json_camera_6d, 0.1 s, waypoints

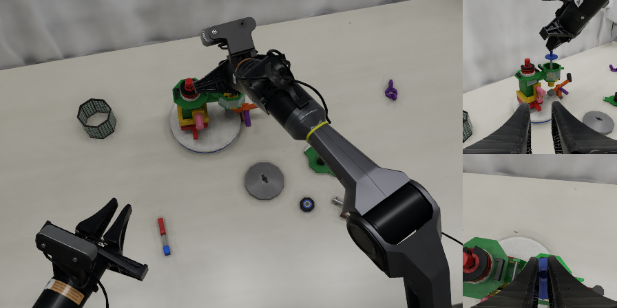R -1 -154 940, -23 -23 94, 94 -32 16, 6. L -170 86 775, 39 -75 53, 92 36 -17, 17. Camera 986, 0 -42 -91
{"right": {"position": [-0.001, -0.154, 0.940], "rotation": [-0.265, -0.920, -0.289, 0.935, -0.318, 0.155], "gripper": 0.006}, "left": {"position": [-0.170, 0.086, 0.775], "rotation": [0.068, -0.554, -0.830, 0.918, 0.361, -0.166], "gripper": 0.017}}

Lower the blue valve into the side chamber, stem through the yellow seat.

{"right": {"position": [-0.002, -0.155, 0.941], "rotation": [-0.260, -0.922, -0.286, 0.937, -0.313, 0.156], "gripper": 0.000}, "left": {"position": [-0.169, 0.086, 0.775], "rotation": [0.069, -0.553, -0.830, 0.917, 0.363, -0.165], "gripper": 0.017}}
